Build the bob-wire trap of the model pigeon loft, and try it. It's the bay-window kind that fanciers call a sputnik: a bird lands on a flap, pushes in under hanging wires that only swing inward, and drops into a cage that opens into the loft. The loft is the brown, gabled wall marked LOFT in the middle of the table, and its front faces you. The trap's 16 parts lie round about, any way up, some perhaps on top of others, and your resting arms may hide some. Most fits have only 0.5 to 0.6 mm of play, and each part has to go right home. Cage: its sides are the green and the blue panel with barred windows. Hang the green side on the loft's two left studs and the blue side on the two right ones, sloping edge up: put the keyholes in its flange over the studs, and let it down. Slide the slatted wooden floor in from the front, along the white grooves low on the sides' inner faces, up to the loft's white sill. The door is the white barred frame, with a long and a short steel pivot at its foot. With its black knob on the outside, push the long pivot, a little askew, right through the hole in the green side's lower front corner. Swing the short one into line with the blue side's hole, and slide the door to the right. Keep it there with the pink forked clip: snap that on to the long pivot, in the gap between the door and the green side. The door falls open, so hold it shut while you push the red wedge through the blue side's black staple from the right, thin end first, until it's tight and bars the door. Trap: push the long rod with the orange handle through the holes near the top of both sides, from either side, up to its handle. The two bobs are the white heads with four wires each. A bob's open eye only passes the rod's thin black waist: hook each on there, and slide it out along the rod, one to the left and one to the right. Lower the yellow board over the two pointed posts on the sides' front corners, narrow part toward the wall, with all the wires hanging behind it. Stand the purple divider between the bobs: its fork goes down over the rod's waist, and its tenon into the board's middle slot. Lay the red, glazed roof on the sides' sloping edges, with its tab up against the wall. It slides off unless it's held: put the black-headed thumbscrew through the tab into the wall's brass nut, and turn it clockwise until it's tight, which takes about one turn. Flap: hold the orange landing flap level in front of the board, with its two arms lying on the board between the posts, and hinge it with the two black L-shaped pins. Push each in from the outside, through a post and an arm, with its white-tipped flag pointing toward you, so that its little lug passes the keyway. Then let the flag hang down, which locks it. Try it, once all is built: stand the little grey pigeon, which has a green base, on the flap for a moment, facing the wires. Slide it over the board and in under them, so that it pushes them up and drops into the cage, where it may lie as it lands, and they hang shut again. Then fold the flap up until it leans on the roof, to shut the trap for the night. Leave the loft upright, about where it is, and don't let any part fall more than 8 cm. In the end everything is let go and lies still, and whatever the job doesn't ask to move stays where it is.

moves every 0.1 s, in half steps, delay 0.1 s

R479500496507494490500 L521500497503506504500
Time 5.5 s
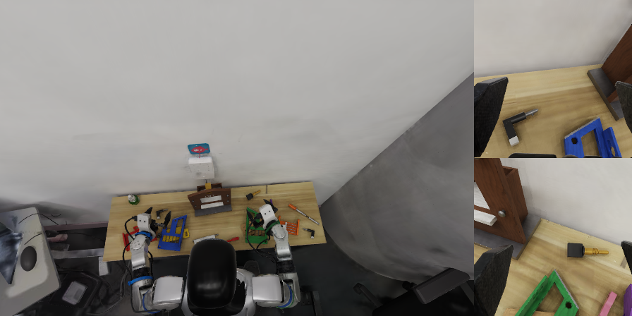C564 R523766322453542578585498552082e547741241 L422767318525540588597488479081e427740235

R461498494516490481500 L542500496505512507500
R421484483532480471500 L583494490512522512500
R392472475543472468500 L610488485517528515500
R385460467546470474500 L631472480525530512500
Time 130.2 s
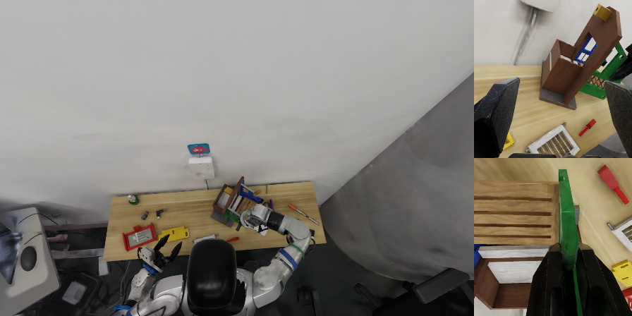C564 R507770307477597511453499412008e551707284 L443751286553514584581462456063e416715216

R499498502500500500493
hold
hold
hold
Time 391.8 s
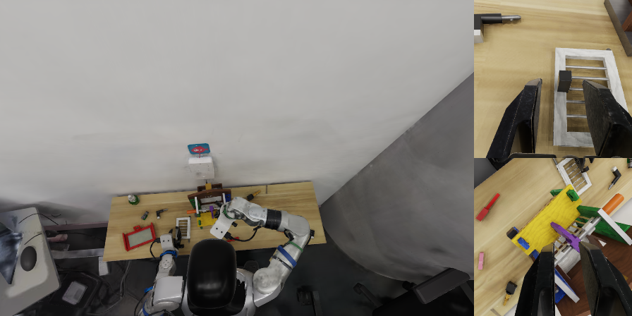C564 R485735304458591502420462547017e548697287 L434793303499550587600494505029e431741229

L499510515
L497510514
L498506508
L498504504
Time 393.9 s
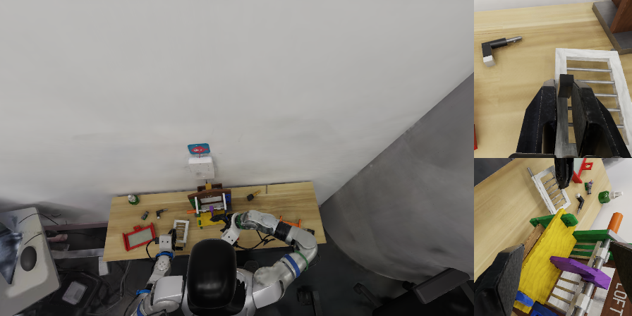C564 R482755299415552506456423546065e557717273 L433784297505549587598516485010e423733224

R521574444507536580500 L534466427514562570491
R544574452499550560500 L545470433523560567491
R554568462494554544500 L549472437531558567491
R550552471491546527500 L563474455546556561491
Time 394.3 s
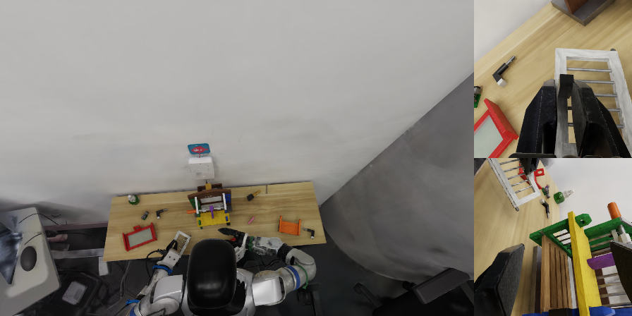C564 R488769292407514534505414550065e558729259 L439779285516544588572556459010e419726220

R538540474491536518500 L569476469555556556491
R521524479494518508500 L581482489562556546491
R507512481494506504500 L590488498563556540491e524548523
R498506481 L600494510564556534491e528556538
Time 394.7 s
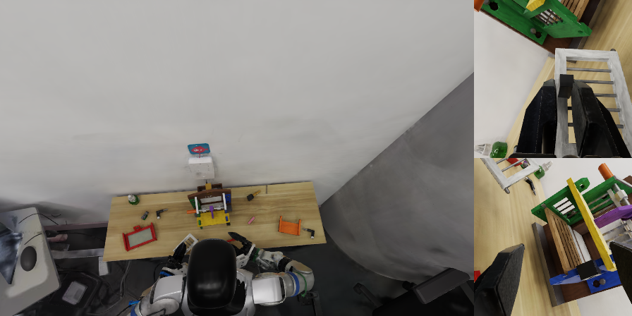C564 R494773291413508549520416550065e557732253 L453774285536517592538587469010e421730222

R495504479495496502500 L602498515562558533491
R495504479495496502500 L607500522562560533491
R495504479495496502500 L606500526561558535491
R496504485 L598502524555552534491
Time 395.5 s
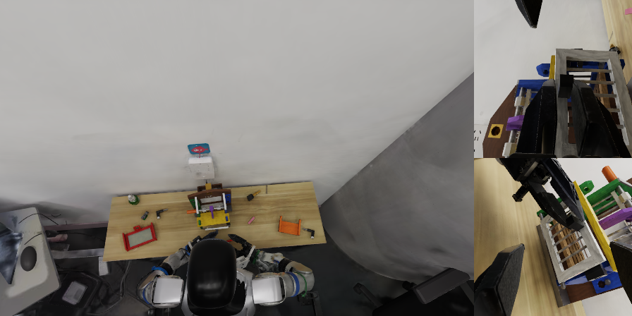C564 R493774288413509548520417552065e557732253 L485772295583487553500597524010e430743245

L509502500507506504491
hold
hold
hold
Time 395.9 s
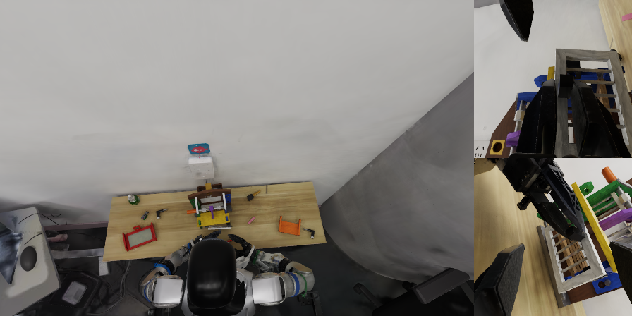C564 R493774288413509548520417552065e557732253 L485773295585487552500597525010e430743247

L501496503
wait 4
L496500500
L491500500
L487502500
L484502501
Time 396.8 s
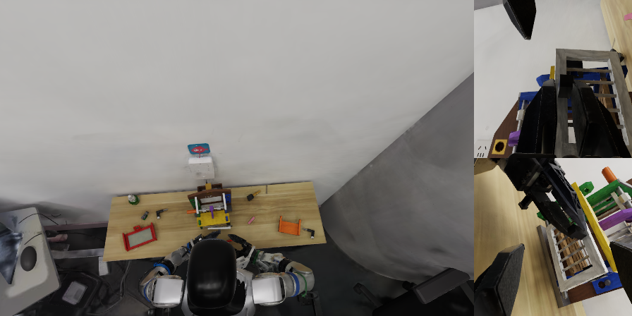C564 R493774288413509548520417552065e557732253 L484772295585486551500596526010e430743247

L484502501
L483502503
L482502505
L480500504
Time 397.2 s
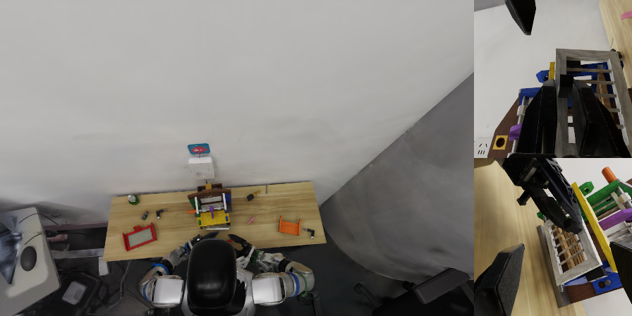C564 R493774288413509548520417552065e557732253 L482773295585486550500596526010e429743247

L487500505
L491500504
L494500504
L496500504
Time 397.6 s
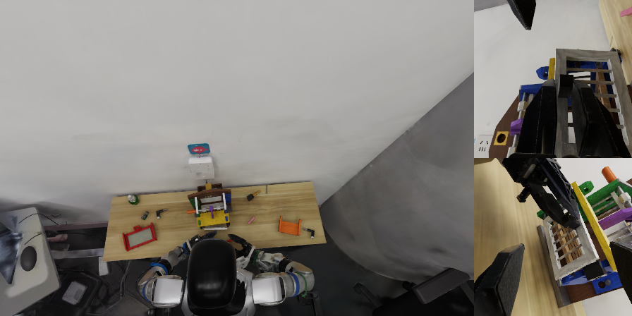C564 R493774288413509548520417552065e557732253 L481773295585486550500596527010e429742247

L496500504
L496500504
L496500504
L496500503
hold
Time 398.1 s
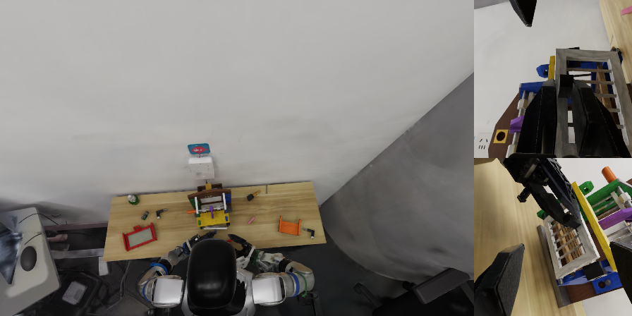C564 R493774288413509548520417552065e557732253 L481773295585486551500597526010e428742247

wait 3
L496500500
L489500499
L487500500
L484500501502498501491
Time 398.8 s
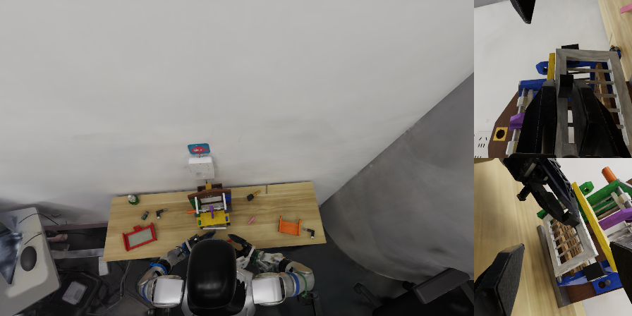C564 R493774288413509548520417552065e557732253 L479773295585487551500597526010e428742247

L491500500
L495498502
hold
hold
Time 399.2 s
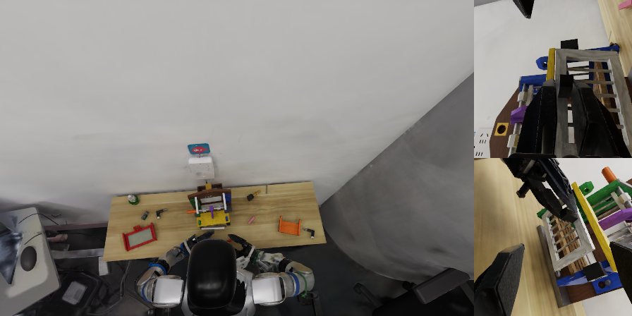C564 R493774288413509548520417552065e557732253 L478773295584487552499597526010e428742247

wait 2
L501498503500496500491
L502500505500492500491
L504500506500490500491
L504500506500488500491
L504500506500488500491
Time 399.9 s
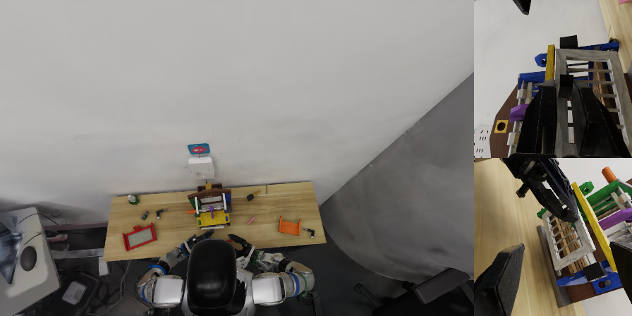C564 R493774288413509548520417552065e557732253 L478773296581487557497597526010e428742245

L503498508501488498491
L504498506501492498491
L503498504
hold
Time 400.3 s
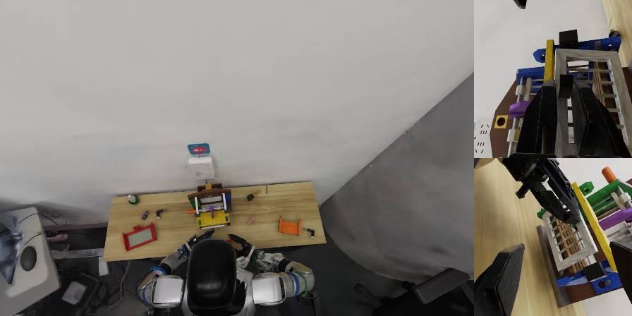C564 R493774288413509548520417552065e557732253 L479773297579487560497597526010e429743244

hold
hold
L506498501
L508498502501502498491
L508498502
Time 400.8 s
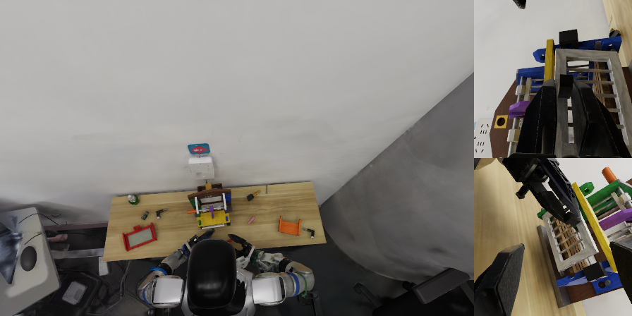C564 R493774288413509548520417552065e557732253 L479773297578487561497597526010e429743244

L506500501
L504500500
L504500500
L504500500
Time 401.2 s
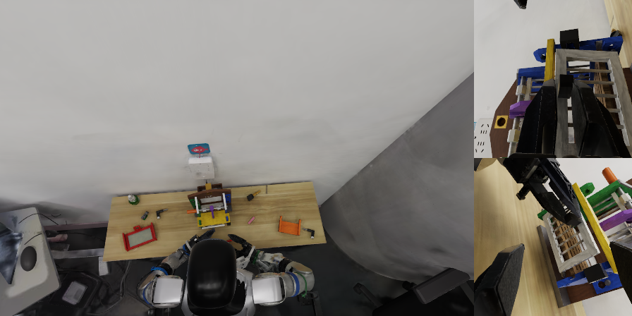C564 R493774288413509548520417552065e557732253 L479773297578486561497597526010e429743244

L504500500
L504500500
hold
hold
hold
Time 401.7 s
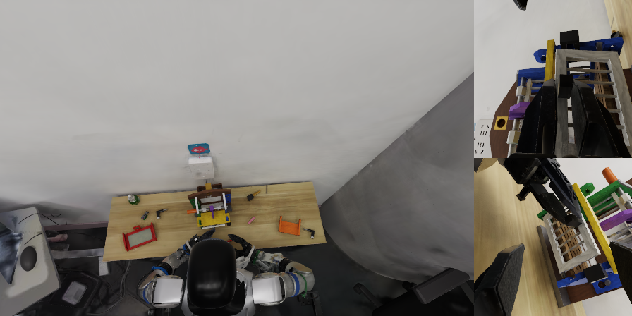C564 R493774288413509548520417552065e557732253 L480773297579486560498597526010e430743244

L507500499
L512500499
L509500500
L504500500
hold
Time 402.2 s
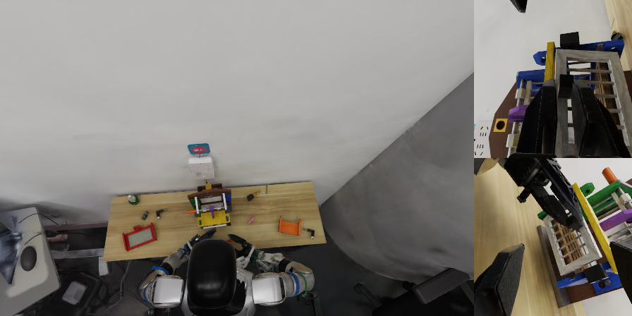C564 R493774288413509548520417552065e557732253 L481773297579486560497597526010e430743244

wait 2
L504498502494500499491
L504496504489500499491
L503494508484500496491
L502494510482500496491
L502496510480498495491
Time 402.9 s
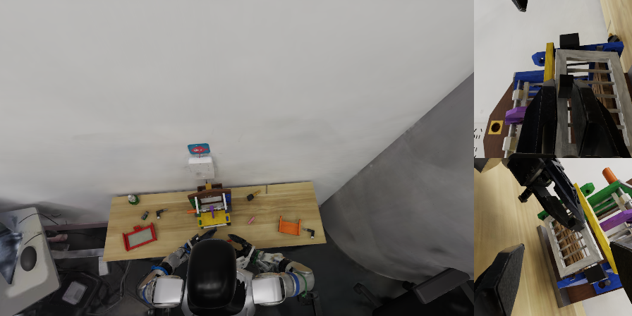C564 R493774288413509548520417552065e557732253 L481772298579490560498598519010e429743244

L502496510479498496491
L500496509479498496491
L502496510481498497491
L503496508482498496491
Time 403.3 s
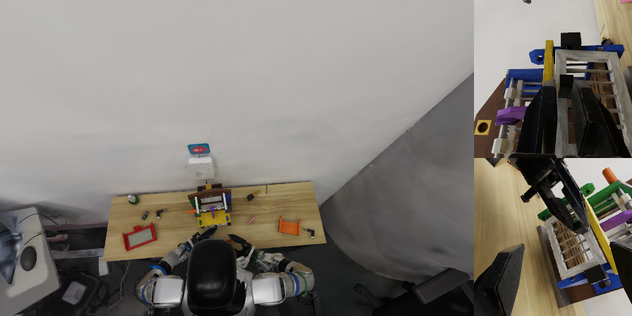C564 R493774288413509548520417552065e557732253 L482771300579496562499600508010e427742245

L503496508482500496491
L499496506487500496491
L500496504492500498491
hold
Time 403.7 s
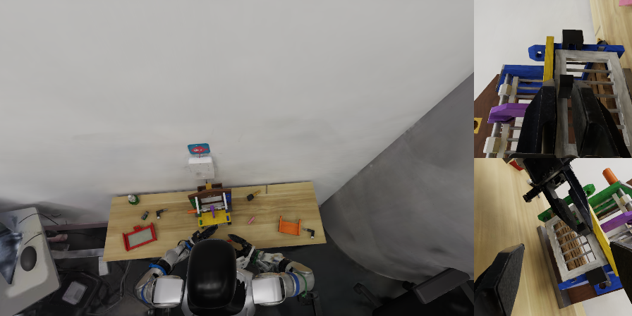C564 R493774288413509548520417552065e557732253 L482771301579499562500600502010e427741245

hold
hold
hold
R516508495490496488485
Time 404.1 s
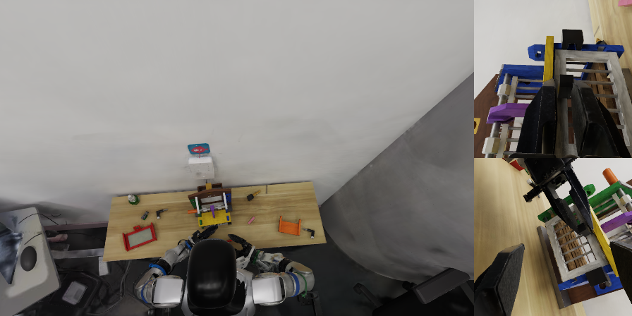C564 R494774288412510547519417552062e558730253 L482771301579499562500600502010e427741245

R535514488482490478485
R554526495471484454492
R555532505464478442500
R558538531459482430500
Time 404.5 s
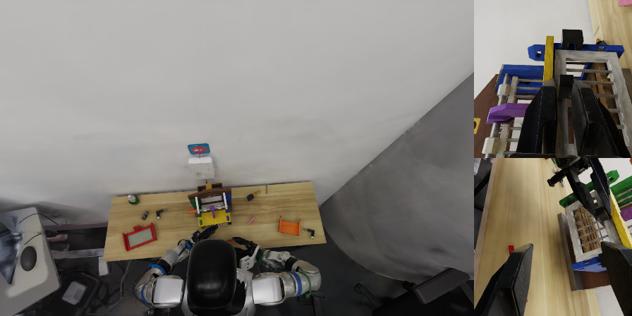C564 R503779288415542532488426566051e562724256 L482771301579499562500600502010e427741245

R558544549454488426500
R550538552443500431500
R547530550434508436500
R530514530429516449500
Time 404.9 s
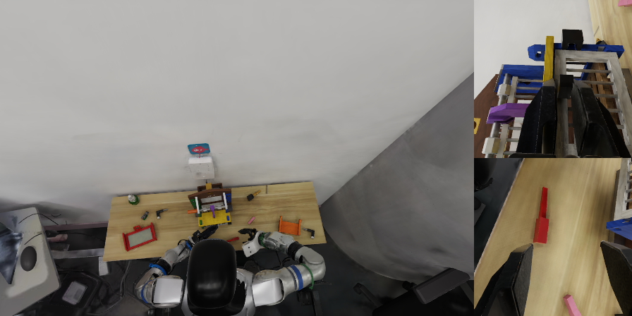C564 R510785296440580508460462583051e561719265 L482771301579499562500600502010e427741245

R513504515430518461500
R500494500443516476500
R496490500456512485500
R498490504475508492500
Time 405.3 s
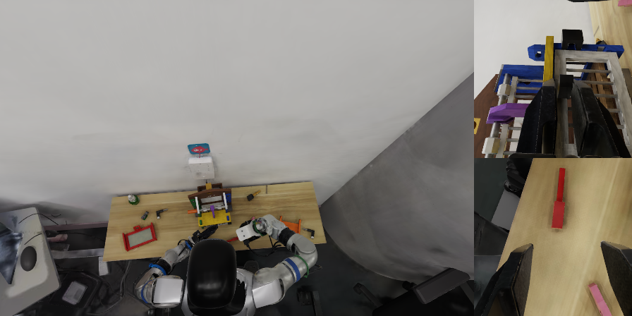C564 R511785295453587484462497592051e557719272 L482771301579499562500600502010e427741245

R499492511491506496500
R500492513
R497492514
R497490514
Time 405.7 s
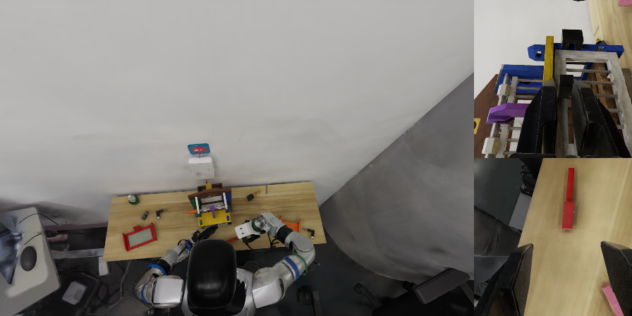C564 R511785295455587482463500593051e556719273 L482771301579499562500600502010e427741245

R497490514
R498492513
R497494510
R499496506
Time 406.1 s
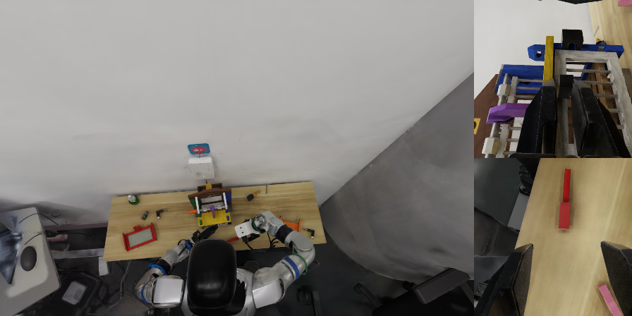C564 R510785296454587482463500593051e556719273 L482771301579499562500600502010e427741245

R500498504
hold
hold
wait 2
R489518495500504500480
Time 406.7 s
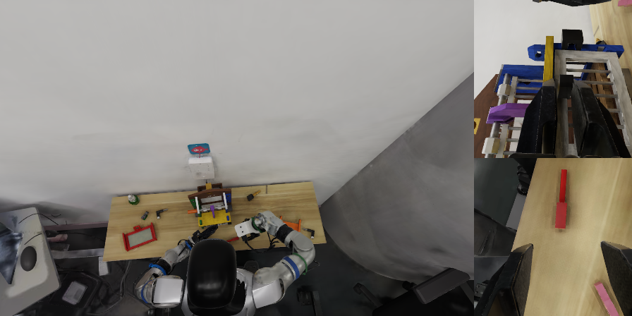C564 R510785296454587483464499593046e556720273 L482771301579499562500600502010e427741245

R480538490499508502480
R475552483499512502489
R480552481499510497500
R486546484499508497500
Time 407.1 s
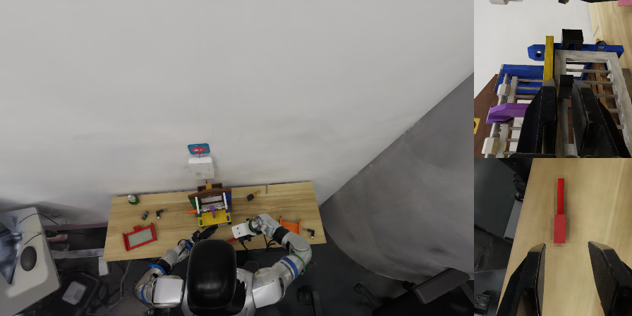C564 R506790295451586485470499595031e554723273 L482771301579500562500600501010e427741245

R493530487
R496528489
R495526488
R495528488
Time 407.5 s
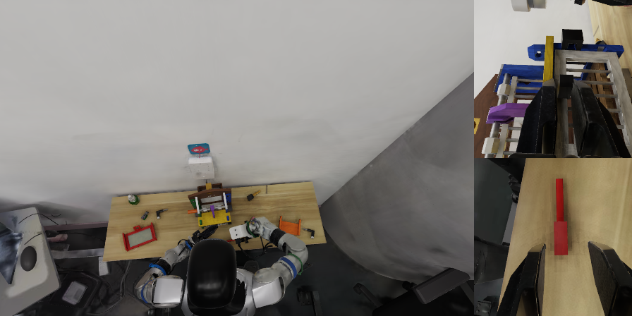C564 R504795294451586487473500596031e551726273 L482771301579500562500600501010e427741245

R497520487
R495518487
R495518487
R491522487
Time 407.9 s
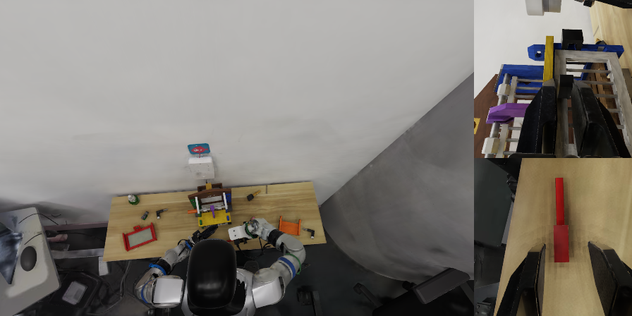C564 R503797294451586487473500596031e550728273 L482771301579500562500600501010e427741245

R493522487
R495516487
R502512487
R500508487501498498469
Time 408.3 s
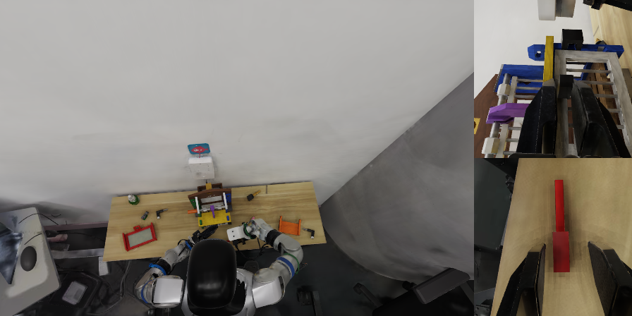C564 R502799294451586487473499596024e548729273 L482771301579500562500600501010e427741245

R500508487501498498469
R499506488498496499483
R503506490498496499489
R503506490498496499489
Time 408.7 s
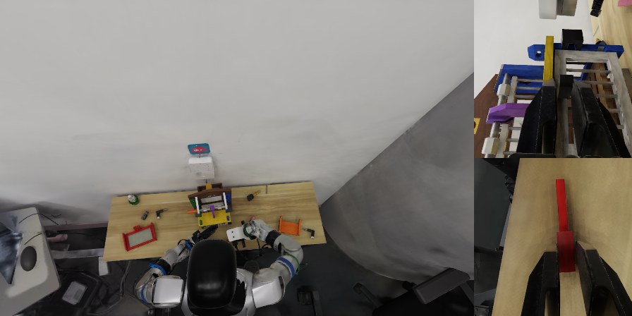C564 R502799293451586487473499596012e549729273 L482771301579500562500600501010e427741245

R502506492499498497489
R502506492
R502506492
R502506492
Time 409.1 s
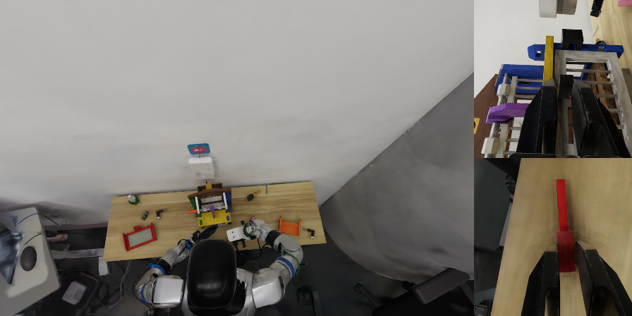C564 R502799293451586487472498596012e548729273 L482771301579500562500600501010e427741245

R502506492
R502506492
R502506492
R502504492
R502506492
R502506492
R503506495
R503504495
R503504495
R503504495
R504484493
R504464493
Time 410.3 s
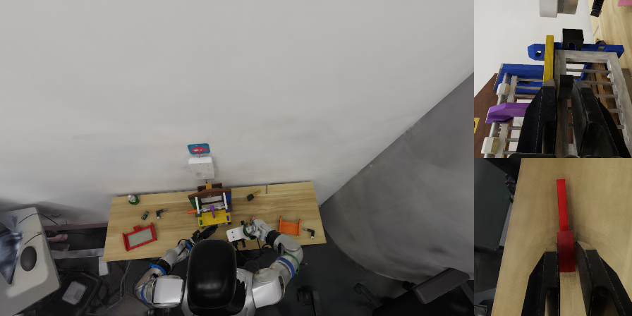C564 R503798293453587487472499596012e550728273 L482771301579500562500600501010e427741245

R507458504505502498490
R500458518512502504490
R517468555536506504490
R536474585556508503490
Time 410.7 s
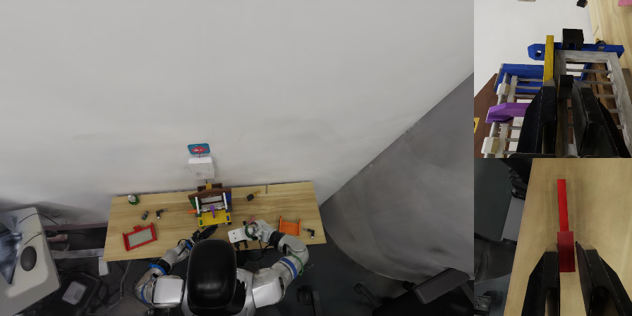C564 R507793296454589498474489596012e554725271 L482771301579500562500600501010e427741245

R545470603576504504490
R548462606585500504490
R541452597589494509490
R536446585591492510490
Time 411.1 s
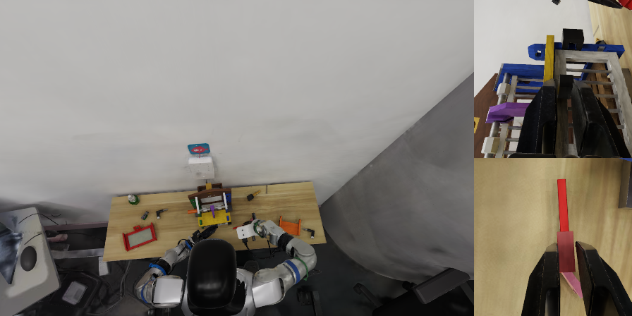C564 R515789311453581535476451584012e559723267 L482771301579500562500600501010e427741245

R520448555589492519490
R510450534588492526490
R497454501584494533490
R486456479582498536490
